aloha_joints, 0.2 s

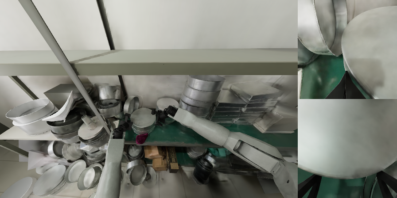R joints -52 -34 67 86 -19 -39 38, 661 -1 111, 28 52 -81, 95 -24 17, 89. L joints 1 5 4 -102 -13 38 23, 652 243 106, 87 -16 -47, -24 -96 -12, 0. Torso joints -310. Base. Camera 153 62 730, 80 0 -60, -1 -100 -1
[0.016, 0.079, 0.071, -1.786, -0.233, 0.657, 0.402, 0.00, -0.899, -0.597, 1.170, 1.499, -0.327, -0.687, 0.670, 0.98, -0.310, 0.000, 0.000, 0.000]

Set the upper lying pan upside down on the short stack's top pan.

[0.022, 0.079, 0.050, -1.804, -0.212, 0.666, 0.444, 0.00, -0.900, -0.588, 1.161, 1.529, -0.347, -0.688, 0.687, 0.99, -0.310, 0.000, 0.000, 0.000]
